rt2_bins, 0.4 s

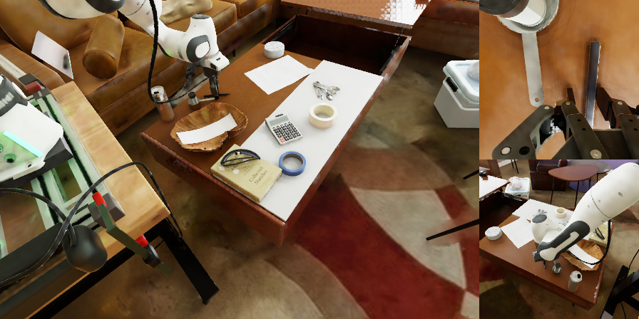R 627 227 3, -1 0 -100, 64 77 -1, 33. Camera 149 -591 699, 35 51 -79, 76 -65 -9

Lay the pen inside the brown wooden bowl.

0 128 129 128 128 128 128 158
